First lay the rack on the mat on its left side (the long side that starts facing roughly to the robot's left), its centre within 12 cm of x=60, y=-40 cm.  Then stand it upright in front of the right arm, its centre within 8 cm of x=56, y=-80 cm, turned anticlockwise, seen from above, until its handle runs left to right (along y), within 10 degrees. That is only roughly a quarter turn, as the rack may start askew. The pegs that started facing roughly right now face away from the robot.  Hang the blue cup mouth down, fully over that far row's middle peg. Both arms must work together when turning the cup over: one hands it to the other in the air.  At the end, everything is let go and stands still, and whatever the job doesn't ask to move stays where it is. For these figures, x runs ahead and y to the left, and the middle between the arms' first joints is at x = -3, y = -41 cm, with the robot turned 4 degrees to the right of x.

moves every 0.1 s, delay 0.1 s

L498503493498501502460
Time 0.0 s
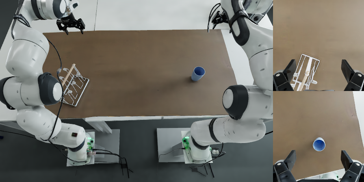C566 R616674420499600508595504470088e602632299 L400693435499600506600501507088e398636311

L496507486496502503460
L492513472492503506460
L489517461488505509466
L489516457488506510481
L489515452487507511491
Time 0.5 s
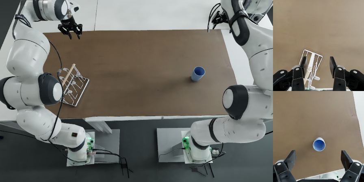C566 R616674420499600508595504470088e602632299 L398698428494600496600506504038e398636311

L488515449487507511500
L486514445487508511500
L489508456491506508500
L489508455491506508500
L487509453490507509500
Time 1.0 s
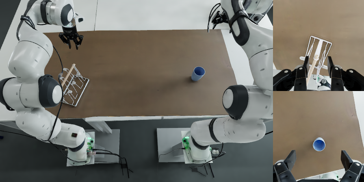C566 R616674420499600508595504470088e602632299 L395705415483597481599517497038e399635309

L486512447488508510500
L489509458491506508500
L489509457491506508500
L487510454490507509500
L485511449488508510500
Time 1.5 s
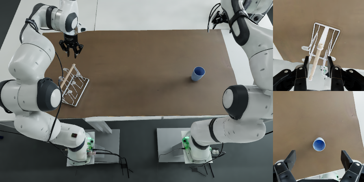C566 R616674420499600508595504470088e602632299 L392711402473591469596525489038e399634306

L489507458491507508500
L490506460492506507500
L489504463493506507500
L489504464493506507500
L489503467494506506500
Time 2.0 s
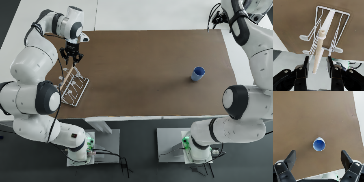C566 R616674420499600508595504470088e602632299 L389716391464584460593531481038e399634303

L491501470495505505500
L492499475496505505500
L492497478497505504500
L493496480497504504500
L493496481497504503500
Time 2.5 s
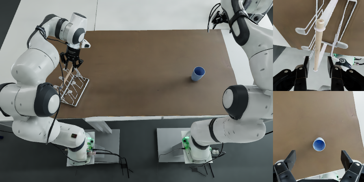C566 R616674420499600508595504470088e602632299 L388719384459580456591533476038e399633302

L493496481497504503500
L493496482498504503500
L494495484498504503500
L495494486499504503500
L495493489500504502500
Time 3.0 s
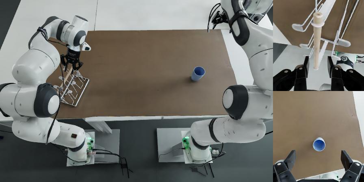C566 R616674420499600508595504470088e602632299 L387720381457577453590534474038e399633301

L496492490500503502500
L496492491501503501500
L496492491501503501500
L496493491501503501500
L497495493
